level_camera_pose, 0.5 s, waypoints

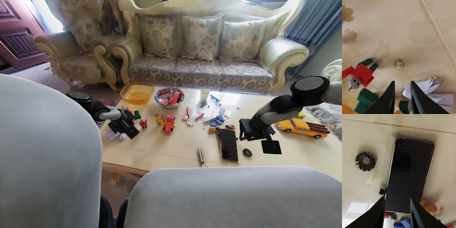R 323 410 252, -1 100 0, -100 -1 5, 29. L -199 437 317, 15 98 16, -67 22 -70, 18. Base. Camera 538, 0 72 70, 100 0 0
R581603313499600500400499505029 L450609329515598516433522430018 B500500500

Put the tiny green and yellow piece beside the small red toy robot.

R581603313499600500400499505030 L450607327515598515432521430018
